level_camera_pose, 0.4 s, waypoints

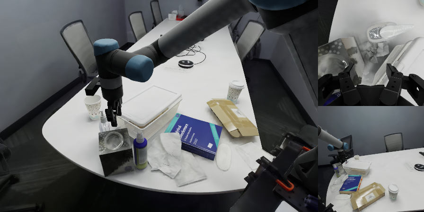R -157 461 545, 0 100 0, 7 0 100, 60. Camera 619, 2 59 81, 100 -3 0
R461615386500600500507500600060

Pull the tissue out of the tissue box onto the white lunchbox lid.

R463615388500600500448500586060
